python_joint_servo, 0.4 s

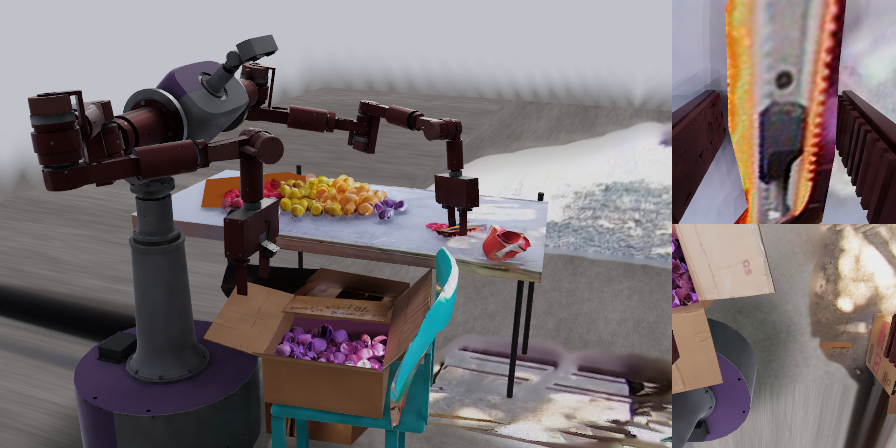R joints 54 30 -4 -110 94 94 51, 381 -410 122, -1 -3 -100, -1 -100 3, 92. L joints -36 66 -8 -60 -82 79 -81, 680 312 19, 12 -13 -98, 69 -70 18, 46. Camera 1006 -1613 738, -32 88 -34, 94 34 0
right.servo_j([0.946, 0.525, -0.066, -1.926, 1.648, 1.635, 0.888])
right.gripper.move(0.092)
left.servo_j([-0.630, 1.160, -0.146, -1.052, -1.429, 1.385, -1.406])
left.gripper.move(0.046)

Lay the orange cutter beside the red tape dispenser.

right.servo_j([0.946, 0.530, -0.065, -1.930, 1.648, 1.635, 0.894])
left.servo_j([-0.630, 1.160, -0.146, -1.052, -1.429, 1.384, -1.413])
left.gripper.move(0.061)
